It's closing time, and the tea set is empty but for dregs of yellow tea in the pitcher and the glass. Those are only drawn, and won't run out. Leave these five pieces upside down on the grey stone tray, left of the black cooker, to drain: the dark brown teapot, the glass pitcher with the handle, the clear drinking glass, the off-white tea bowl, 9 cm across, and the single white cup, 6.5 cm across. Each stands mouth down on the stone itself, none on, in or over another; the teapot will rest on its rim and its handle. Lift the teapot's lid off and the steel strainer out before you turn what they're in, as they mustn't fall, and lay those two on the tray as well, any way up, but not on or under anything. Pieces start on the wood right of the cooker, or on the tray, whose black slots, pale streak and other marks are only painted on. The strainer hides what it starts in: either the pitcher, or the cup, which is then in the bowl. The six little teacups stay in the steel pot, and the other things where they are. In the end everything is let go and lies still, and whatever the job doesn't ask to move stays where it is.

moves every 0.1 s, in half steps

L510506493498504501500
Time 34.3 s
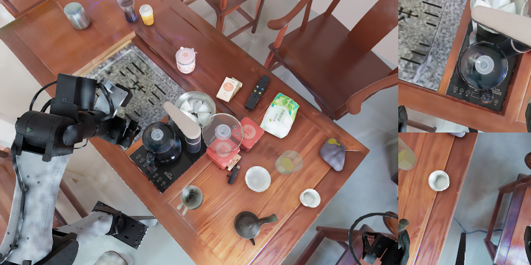C570 R611652236518589542590501457098 L451652311521588542590499456098

L517514485498506501500
L542534463497516504491
L563544446497522504491
L581556426497530504495
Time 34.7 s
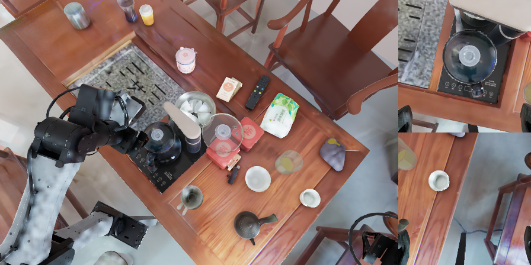C570 R611652236518589542590501457098 L458659304523591535584500446090

L588562420499532503500
L590572417501534502500
L590574417502532499500
L587574419504532496500
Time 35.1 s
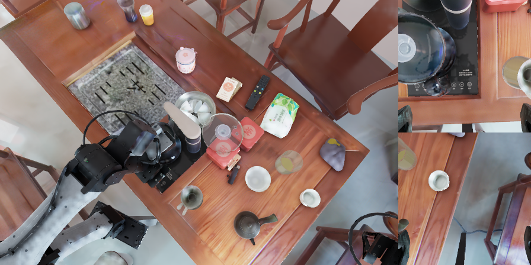C570 R611652236518589542590501457098 L473674288527593525568500426090

L587574419505530493500
L585572419506530490500
L585570419505528488500
L573558432507522487500
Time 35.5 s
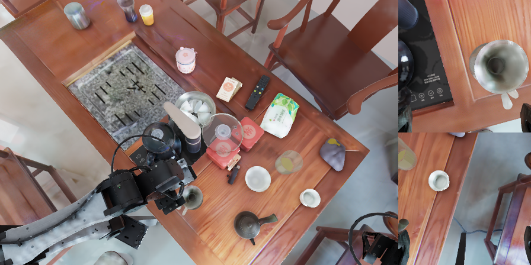C570 R611652236518589542590501457098 L485689271531593518549500413090

L565546443506518486500
L548526467506508486500
L537514479505504488500
L524502495504498491500
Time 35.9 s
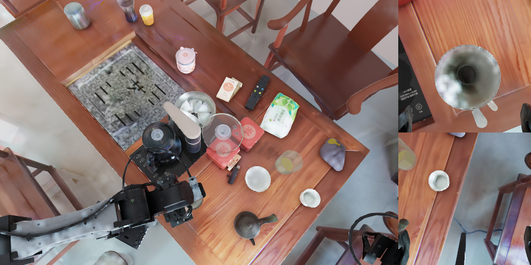C570 R611652236518589542590501457098 L491694264536592516542500409090

L515500499504498494500
L508500503
hold
hold
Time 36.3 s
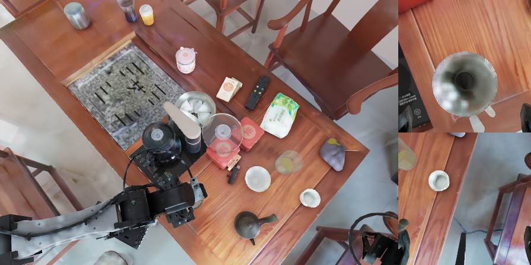C570 R611652236518589542590501457098 L493694264539591518542500409090

hold
hold
hold
hold
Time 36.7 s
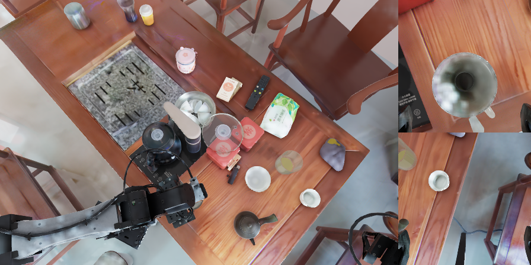C570 R611652236518589542590501457098 L493694264539590518542500409090

hold
L503510501
L504518504
L513540509
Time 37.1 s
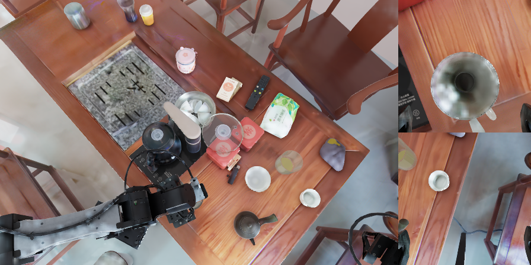C570 R611652236518589542590501457098 L493697264538591518542500409090

L524556513
L527554513
L530542514500500496500
L527514513501500493500
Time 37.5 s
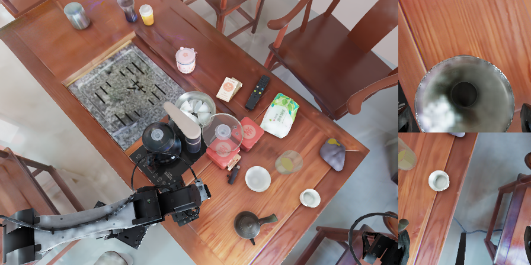C570 R611652236518589542590501457098 L495706265535592517542501409090

L521500512501500493500
L513494507502502495500
L505494506
L503496505
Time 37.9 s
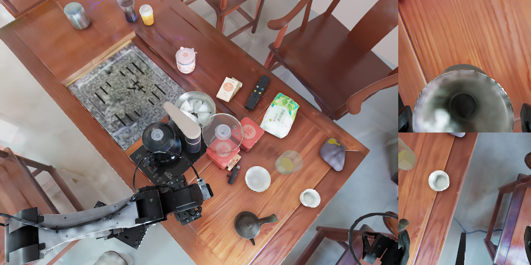C570 R611652236518589542590501457098 L497706266537591518543500410090

L502496504
L502498504499502498468
L501498502499502498468
L501498502499502498484
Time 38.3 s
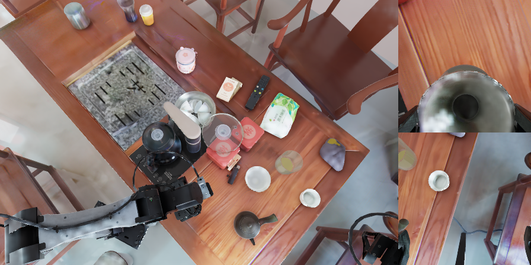C570 R611652236518589542590501457098 L497706266538591518543500410074

L500498500500500500485
L500498500500500500485
L500498500500500500485
L500482500
L500468500
L500446500
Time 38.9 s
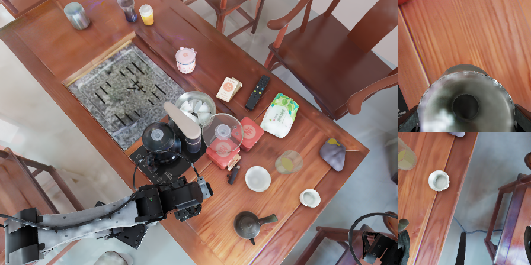C570 R611652236518589542590501457098 L497705266537591518542500409074

L500426500
L497440499
L492462497
L487488496
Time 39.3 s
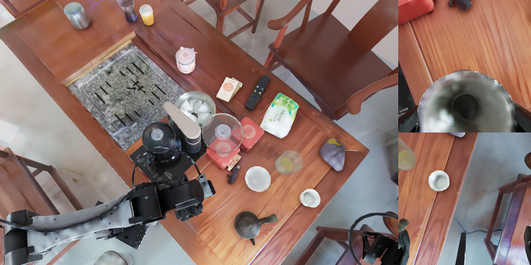C570 R611652236518589542590501457098 L498697267539590518542500409074

L489494496
L495490498
L497488499
L500488500
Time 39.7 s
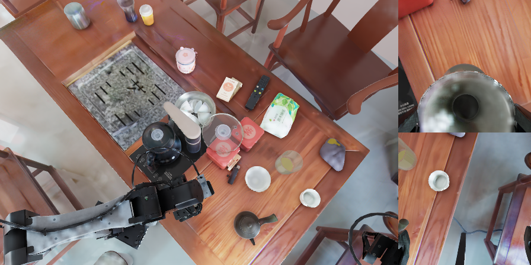C570 R611652236518589542590501457098 L497697266537591517542500409074

L502490499
L500494500
hold
hold
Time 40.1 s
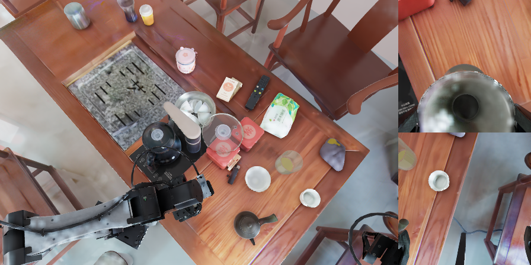C570 R611652236518589542590501457098 L497696266537591518542500409074

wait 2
L498490510501496497490
L496480520502492495490
L484450548506482490490
L471428571512472487490
L449410595515462486490
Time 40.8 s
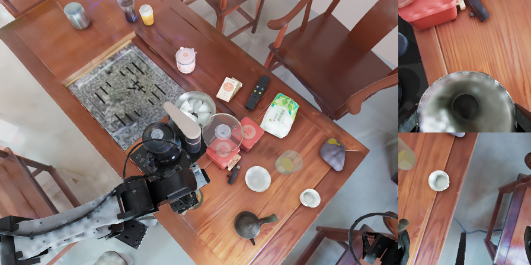C570 R611652236518589542590501457098 L495687275541587525553499415074

L431406608516454487490
L411422621515446495490
L402438625513444503490
L395468626506442508490
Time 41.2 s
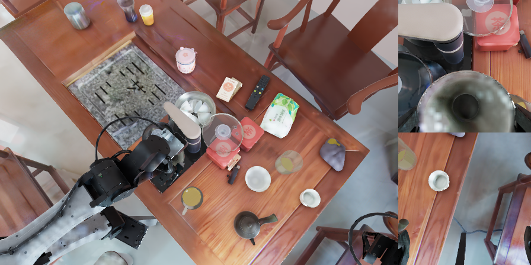C570 R611652236518589542590501457098 L481672295536581545577501436074

L393488630502442513490
L394518633495446516490
L397534634492448515490
L403552632488454513490
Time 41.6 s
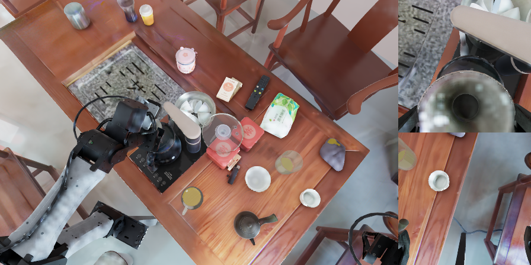C570 R611652236518589542590501457098 L463674317515585550594505465074

L407560632489458510490
L415572634492464506490
L423580637495468503490
L433594634497472499490
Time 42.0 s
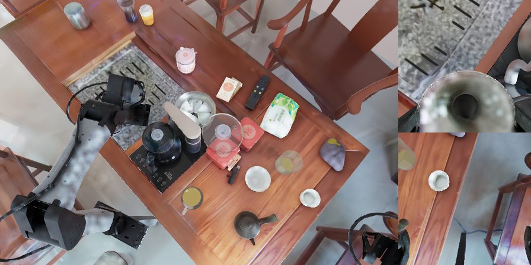C570 R611652236518589542590501457098 L447686336500590544599506487074

L442602634501476497490
L455614630504480494490
L462622626505484493490
L477624614507486492490
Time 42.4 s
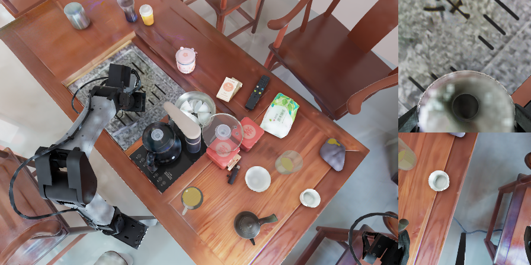C570 R611652236518589542590501457098 L438706353495592540600506498074

L485622604509488491490
L496604580511490490490
L498588564512492492490
L502568544510494493490
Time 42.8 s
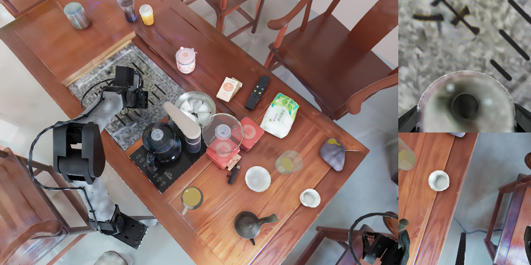C570 R611652236518589542590501457098 L436722364496591541600503502074

L502562530509496496490
L502556517506496495490
L499556507
L499552498
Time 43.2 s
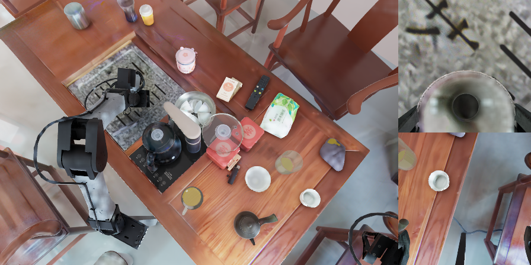C570 R611652236518589542590501457098 L437726367497589545600502502074

L497546495
L498540492
L499536489495496498490
L498538487495496498490
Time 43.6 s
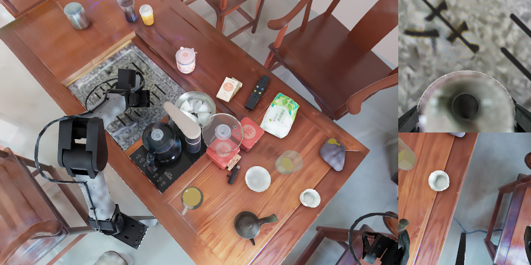C570 R611652236518589542590501457098 L437727368497589546600502503074

L497538486493498499490
L498534487493498499490
L498520492
L499506498
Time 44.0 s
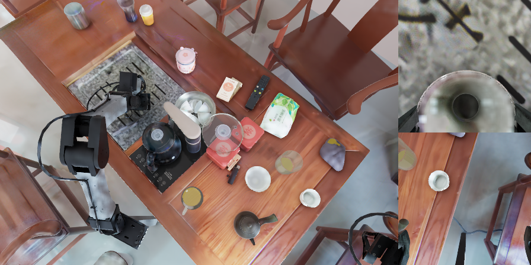C570 R611652236518589542590501457098 L437732366497590543600502503074

hold
hold
hold
hold
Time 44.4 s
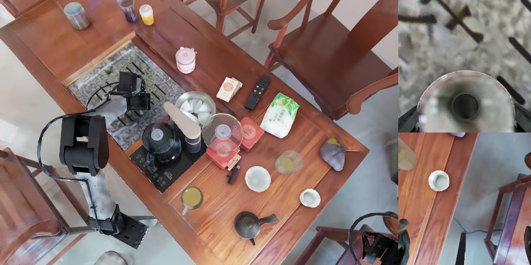C570 R611652236518589542590501457098 L437732367497590543600501504074

L499498498500500500517
L499498498500500500516
L499498498500500500513
hold
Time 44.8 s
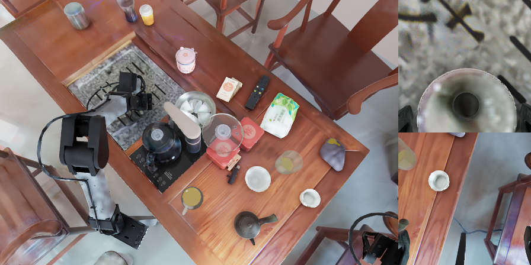C570 R611652236518589542590501457098 L437732366497590543600501504089

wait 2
L501484497
L501470493
L502436486
L504402480504500500500
L504368487511502499500
L505354493515502499500
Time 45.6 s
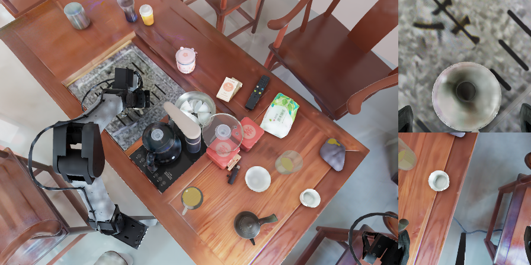C570 R611652236518589542590501457098 L436722365497589545600501504089

L513340489519506497500
L521324487521508498500
L542312472525514496500
L559308462526520498500
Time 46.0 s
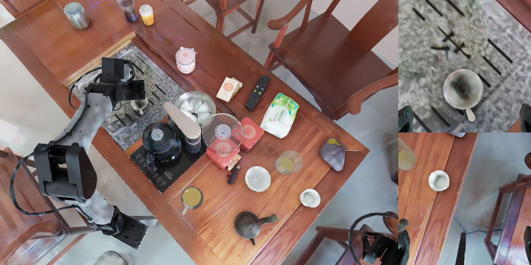C570 R611652236518589542590501457098 L438694363500583556600499502089

L594332437521530498500
L616356424515536499500
L634394411509542500500
L642418404504546500500
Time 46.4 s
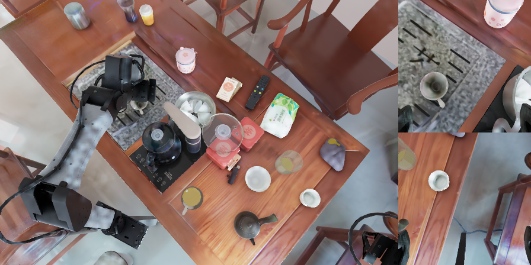C570 R611652236518589542590501457098 L457674352512577563599497485089

L648446397503550501500
L648462394502552504500
L648478388501554506500
L643496384499556507500
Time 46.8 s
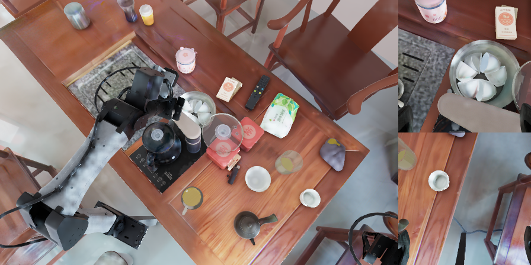C570 R611652236518589542590501457098 L482669336529576558591497458089

L636510378500556509500
L628514376501556511500
L623514369504558509500
L617510368506558508500
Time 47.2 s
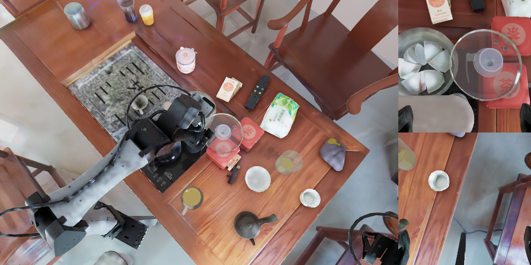C570 R611652236518589542590501457098 L505673315542579544573499432089

L609512365508558507460
L608510363512558505460
L601516358512558505462
L596522356512558505482
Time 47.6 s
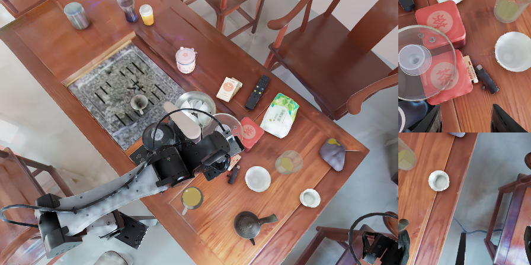C570 R611652236518589542590501457098 L522676291552580530547502412037

L588530353510556506490
L583542353507556510500
L571556351504552512500
L562566351501550515500
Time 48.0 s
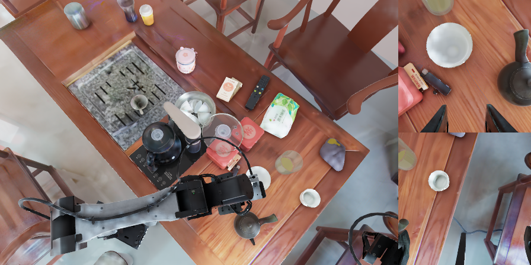C570 R611652236518589542590501457098 L534684266553583515519505402032

L547572367496540518500
L536578384492532520500
L525564416491520518500
L520544436493514513500
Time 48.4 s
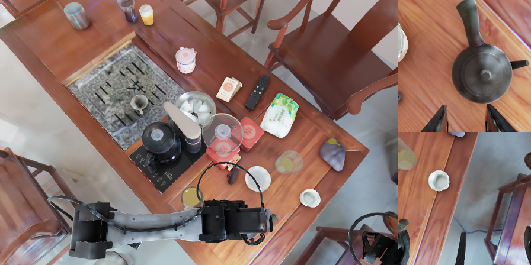C570 R611652236518589542590501457098 L538699249543590503503502400032

L518516460494506505500
L514500475
L513490485
L510490488
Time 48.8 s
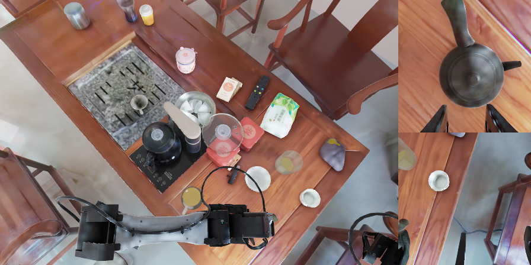C570 R611652236518589542590501457098 L539701246541591501502501400032

L509490487
L509492487
L505494488
L501500493
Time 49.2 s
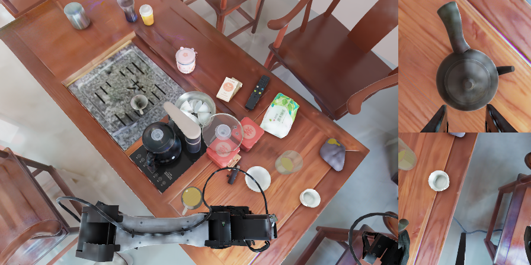C570 R611652236518589542590501457098 L540700245543590501501500400032

L498502496
L500502500
hold
hold
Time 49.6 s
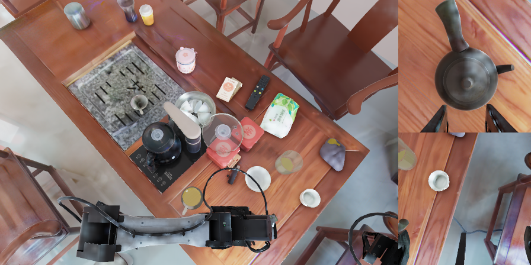C570 R611652236518589542590501457098 L540700244542591500501500400032

hold
L502506499
L504514498
L513532498
L519548497
L522558500
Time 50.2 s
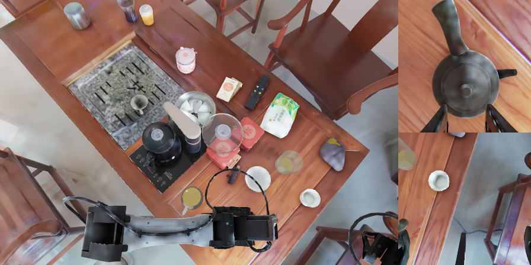C570 R611652236518589542590501457098 L542704244541591500501500400032

L521560498
L516544501
L512528501
L507514501
